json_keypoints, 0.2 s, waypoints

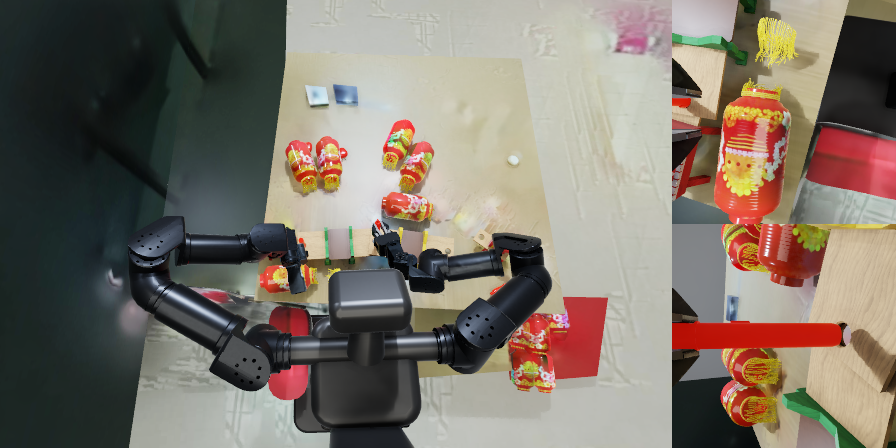R 394 -106 218, 82 22 -52, -26 97 0, 19. L 270 186 240, 0 0 -100, -18 98 0, 25. Camera 32 51 1326, 32 0 -95, -3 -100 -1
{"right": {"points": [295.7, -132.4, 280.9, 399.3, -125.0, 217.9, 389.3, -87.1, 218.0]}, "left": {"points": [270.2, 186.1, 360.3, 266.3, 207.9, 240.3, 274.5, 164.1, 240.4]}}

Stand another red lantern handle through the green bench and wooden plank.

{"right": {"points": [298.9, -131.6, 279.9, 401.3, -114.5, 218.9, 396.1, -95.2, 219.0]}, "left": {"points": [270.4, 185.8, 360.4, 266.4, 208.2, 240.4, 274.8, 163.5, 240.4]}}
